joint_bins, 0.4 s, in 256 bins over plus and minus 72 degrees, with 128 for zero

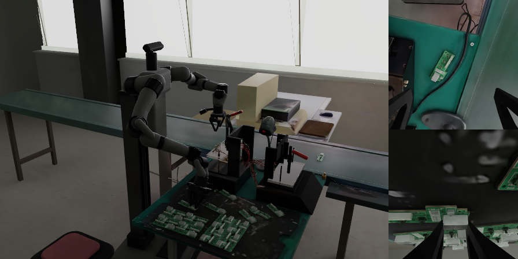R joints -11 57 -33 -102 -61 47 -86, 376 -425 27, -14 -45 -88, 95 -31 0, 24. L joints -4 72 -7 -141 -24 -51 -91, 311 176 186, 1 -3 -100, -2 100 -3, 89. Camera 816 -1661 864, -31 89 -34, 94 33 0

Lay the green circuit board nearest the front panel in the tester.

127 138 127 116 130 129 124 56 119 126 122 135 138 136 130 226
